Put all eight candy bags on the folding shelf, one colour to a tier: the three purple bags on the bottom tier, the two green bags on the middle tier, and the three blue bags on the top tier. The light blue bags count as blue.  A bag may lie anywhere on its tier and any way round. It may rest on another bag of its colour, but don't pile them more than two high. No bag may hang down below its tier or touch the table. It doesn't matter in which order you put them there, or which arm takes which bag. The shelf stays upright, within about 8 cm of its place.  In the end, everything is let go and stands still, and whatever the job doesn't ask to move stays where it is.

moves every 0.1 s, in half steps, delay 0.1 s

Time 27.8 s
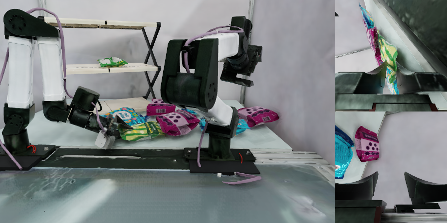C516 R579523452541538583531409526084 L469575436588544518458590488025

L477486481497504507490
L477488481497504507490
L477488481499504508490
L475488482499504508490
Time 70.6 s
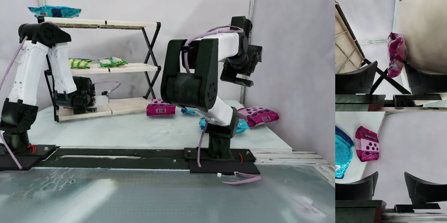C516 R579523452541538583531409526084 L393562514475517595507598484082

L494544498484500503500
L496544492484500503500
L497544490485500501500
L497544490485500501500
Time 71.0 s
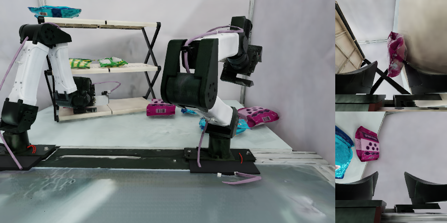C516 R579523452541538583531409526084 L393562514474517595507599484082

L497544490485500501500
L504530467489500502500
L511516442492500504500
L520516413494502504500
L523516393492500504500
L525514392493498502500
L536510403493508502500
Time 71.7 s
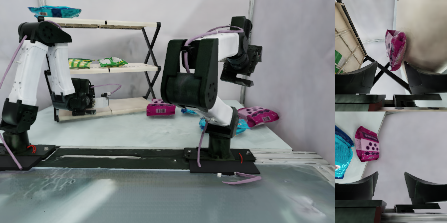C516 R579523452541538583531409526084 L396562505476517596504599484082

L547498413496516500500
L547488430499520497500
L559484445500526496500
L568492455497530497500
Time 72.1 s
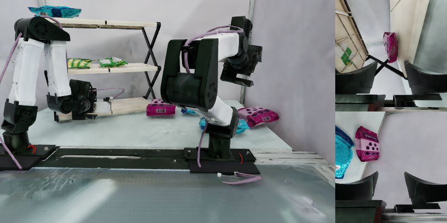C516 R579523452541538583531409526084 L404562493485519597502598481083

L563502462494530500500
L574510462490536503500
L580512462490540505500
L577512465490538505500
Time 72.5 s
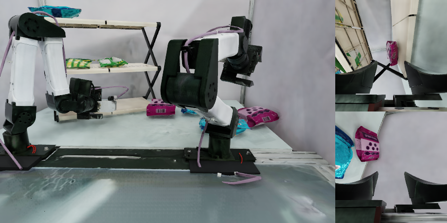C516 R579523452541538583531409526084 L414560489500519598500598481083

L582512464490540505500
L586514464489542507500
L579514466491538507500
L586512464492542505500
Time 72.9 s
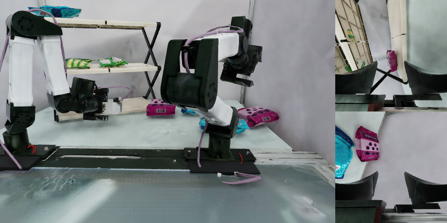C516 R579523452541538583531409526084 L426560485517521596497598479083

L592510466492542505500
L588506469493540506500
L595504467494542504500
L597502468496544505500
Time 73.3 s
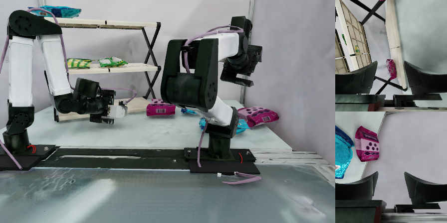C516 R579523452541538583531409526084 L437562481533525591492597476083

L591502468496542505500
L596506466495544507500
L599510462495546509500
L595514463495544509500
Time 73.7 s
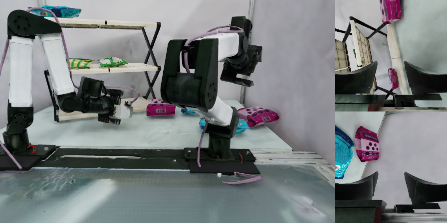C516 R579523452541538583531409526084 L450561478549525584489597477083

L596518461494546511500
L596522459494546511500
L592520460494544511500
L598520455496546511500
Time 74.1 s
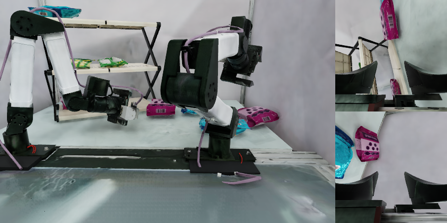C516 R579523452541538583531409526084 L462561475563527573484596478083

L599522452496548511500
L592522453496546509500
L594522450496548511500
L596522448496548509500
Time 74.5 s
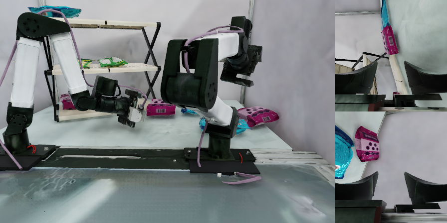C516 R579523452541538583531409526084 L475562471575529560478596480083

L592520449496546509500
L595522446496548509500
L594524443496550511500
L587524445496548511500
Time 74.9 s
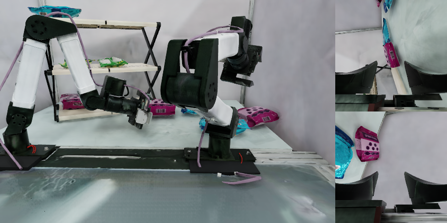C516 R579523452541538583531409526084 L488563467584530545474595484083

L590526442496548511500
L590530436496550511500
L585530438496548511500
L586530436496550511500
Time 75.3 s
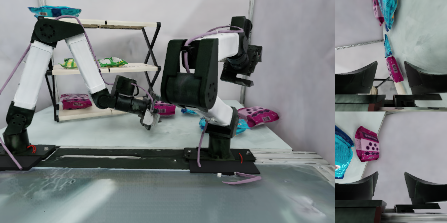C516 R579523452541538583531409526084 L501564463590532528470595488083

L587532434496550511500
L580530436496548511500
L578536433496548511500
L570540432496546511500
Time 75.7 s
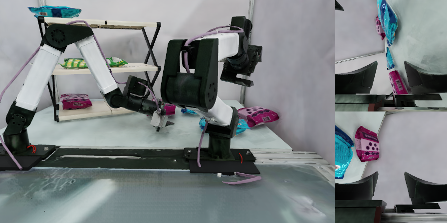C516 R579523452541538583531409526084 L513565459594533511468594493083

L564540437496544511500
L550538442496538511500
L537538446496532511500
L530536449496528509500
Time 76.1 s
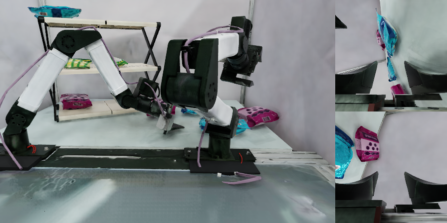C516 R579523452541538583531409526084 L523568456594535497465594498083

L526536452496526509500
L523536455497524507500
L520532458497522507500
L517528459497520507500
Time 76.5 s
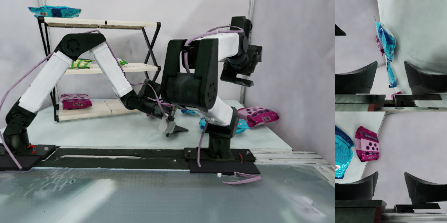C516 R579523452541538583531409526084 L527571454593536490464593500083

L517528459497520507500
L517530459497518507500
L513530460497518507500
L506530462495514507500
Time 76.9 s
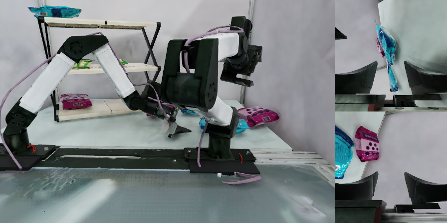C516 R579523452541538583531409526084 L529571453592535486465593502083

L501530462495514509500
L501530464495512509500
L501530464495512509500
L500530466495512509500
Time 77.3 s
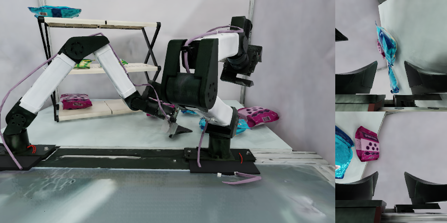C516 R579523452541538583531409526084 L530571453592535485465594503083

L498530465495510509500
L498530465495510509500
L498530465495510509500
L498530465495510509500
L498530465495510509500
L499530470495510509500
L496530475495508509500
L494528483494504511500
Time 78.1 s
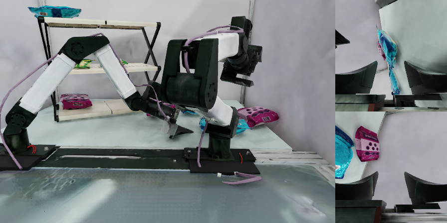C516 R579523452541538583531409526084 L531571450592535483465594505083

L492528488494502511500
L492528488494502511500
L492528488494502511500
L492528488494502511500
L492530488494502511500
L492528488494502511500
L492528488494502511500
L492528488494502511500
L493528489494502511500
L493528489494502511500
L493528491492502510500
L491528490493502508500
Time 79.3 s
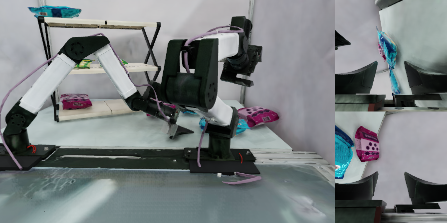C516 R579523452541538583531409526084 L531571450592535482465594506083

L490528492493502508500
L488540487491502514500
L483552483487502517500
L499552480487502517500
L515550478488502515500
L531548475488500515500
L534550477487498517500
L532550482487496517500
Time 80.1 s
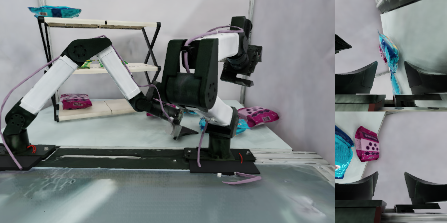C516 R579523452541538583531409526084 L536571447592534479466594506082

L531550490489494517500
L532552495489492517500
L530554499490490520500
L525554501490490520500
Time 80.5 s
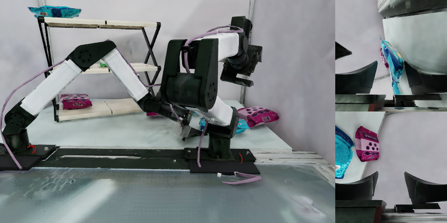C516 R579523452541538583531409526084 L544571444591534476467594506082

L518554503492490521500
L505556504493490519460
L493556506494490517460
L488548508494490515460
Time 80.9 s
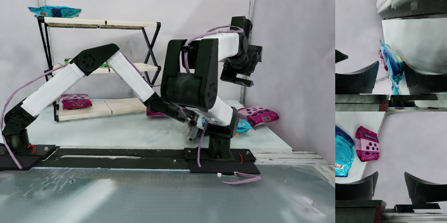C516 R579523452541538583531409526084 L549573442590536476463593504061

L492524510496490509460
L492526510496490509460
L492526510496490509460
L490496515499488504490
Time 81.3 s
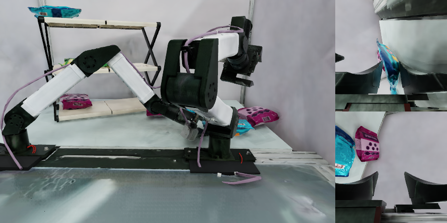C516 R579523452541538583531409526084 L548575442590537476462593504049

L488466521501486498490
L483430534506484489490
L479394544511480481490
L476358557519476473490
L482322566525474462490
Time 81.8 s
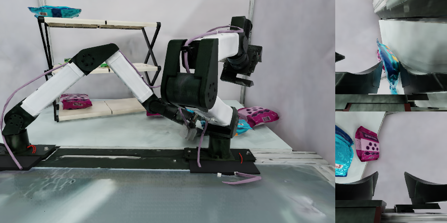C516 R579523452541538583531409526084 L546574442589539478461592504049

L481294578530470454490
L481268591535468447490
L490274584535472447490
L502276573534478444490
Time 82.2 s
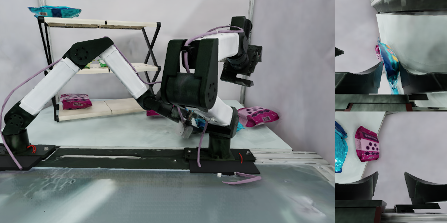C516 R579523452541538583531409526084 L541573445589542485458591502047

L514282561532484444490
L517292545531490445490
L517298540531492445490
L517296540529492445490
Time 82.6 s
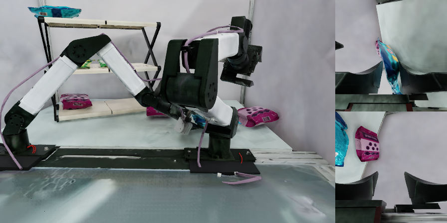C516 R579523452541538583531409526084 L539570449590542490458591502047

L517296540529492445490
L517296540531492445490
L517296540531492445490
L517296540529492445490
L517296540529492445490
L517296540531492445490
L517296540531492445490
L517296540529492445490
L517296540529492445490
L517296540531492445490
L518296539531492445490
L517296540529492445490
L517296540529492445490
L517296540531492445490
L518296539531492445490
L517298540531492445490
L517298540529492445490
L517296540529492445490
L517296540531492445490
L500270551536482443490
L483244564543472441490
L460210579553458439490
L447176589561450435490
L439156595565444435490
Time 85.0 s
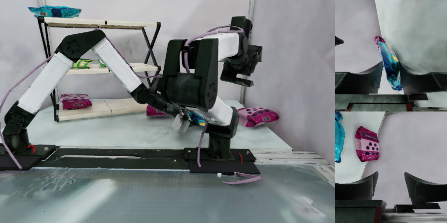C516 R579523452541538583531409526084 L535566451590543499457590503047

L429154593565442435490
L418166587563438440490
L408182581559438445490
L398196573554436452490
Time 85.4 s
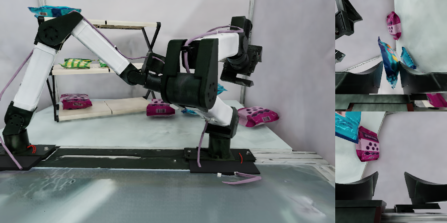C516 R579523452541538583531409526084 L527541460591533524463592513047

L391204568551436455490
L383204561548436456490
L378198557547436454490
L375188556544436450490
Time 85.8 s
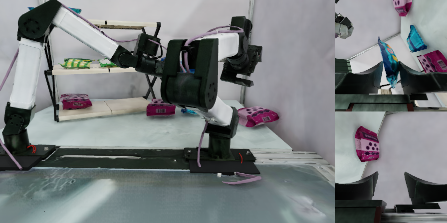C516 R579523452541538583531409526084 L517523467583529548459590517046

L366178555543436448490
L356178555539436446490
L343188554537434448490
L332206557532434448490
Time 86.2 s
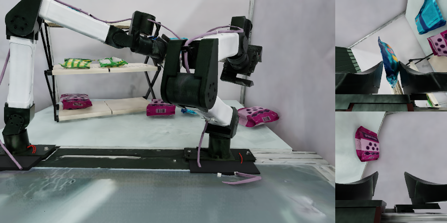C516 R579523452541538583531409526084 L507502473572521566458589517046

L321226561528434448490
L308250573523432449490
L298264578520432448490
L294282583517434444490
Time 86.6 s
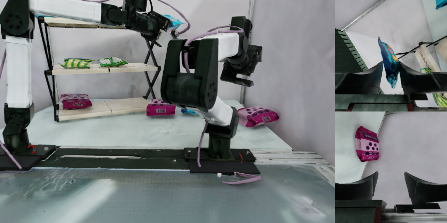C516 R579523452541538583531409526084 L495482482556514582459590513046

L293294580515436442490
L295314581514440439490
L303334582514442441490
L314362586513444443490
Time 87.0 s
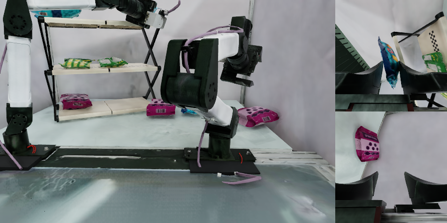C516 R579523452541538583531409526084 L474466498535509593469595502046

L330388590511446447490
L346414592512450451490
L356426589513454454490
L373436576514460458490
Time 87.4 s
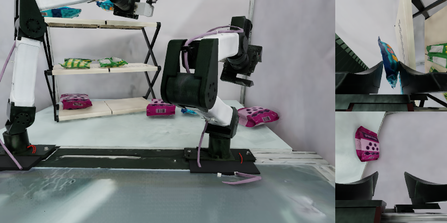C516 R579523452541538583531409526084 L455460515514510599483598492046

L387438562517464461490
L412442542519472467490
L432454528516478474490
L445462522516480480490
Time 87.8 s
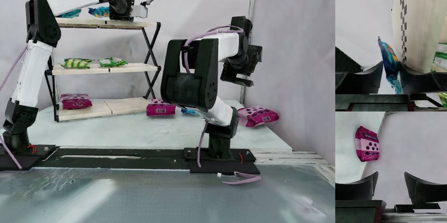C516 R579523452541538583531409526084 L445463527501513599494599487046

L452470520514482486490
L456470515515484489490
L457470512514486492490
L460474511512486496490
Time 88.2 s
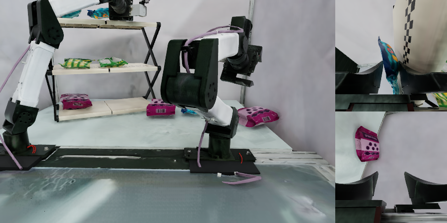C516 R579523452541538583531409526084 L443463529500512599500599488046

L463480512510486495490
L463484512510486497514
L465488515507486498505
L465490515507486498515
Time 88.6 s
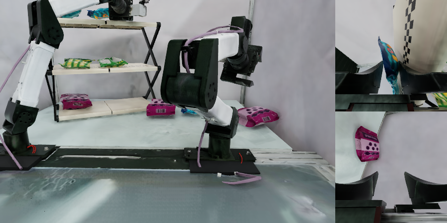C516 R579523452541538583531409526084 L443462529500512599500599488050

L465500515503486499508
L465500513503486499519
L465506513501486498514
L467510515500486500510
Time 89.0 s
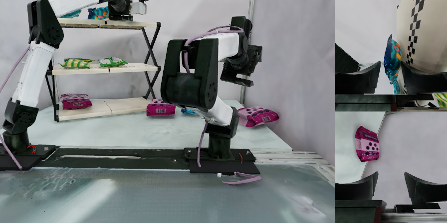C516 R579523452541538583531409526084 L443460529500509600501600491065

L467520515497486501500
L467520515497486501500
L467522515497486501500
L467522515497486501500
L467522515497486501500
L467522515496486500500
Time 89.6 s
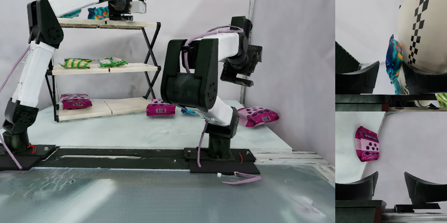C516 R579523452541538583531409526084 L443459529500508600501600492070

L467522515496486500500
L467522515496486500500
L467522515496486500500
L467522515496486500500
L467520515496486500500
L467520515496486500500
R482516519499494502500 L469514486497486501510
R463530537497490501500 L471508457498486499510
R447544551497486503500 L473510428497486501513
R444554552495490502500 L472516408493484502508
